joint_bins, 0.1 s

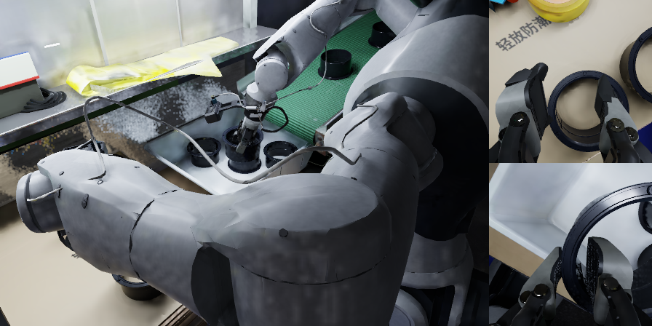R joints 39 -84 -37 -99 53 35 32, 413 32 208, 28 17 -95, 55 -83 2, 20. L joints 37 17 -32 -105 -3 -35 -33, 384 439 279, 50 -40 -77, -56 -83 6, 39. Camera -95 656 746, 50 -63 -59, -78 -62 0

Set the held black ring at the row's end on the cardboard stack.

131 127 128 126 121 118 132 0 127 121 122 128 127 129 120 85
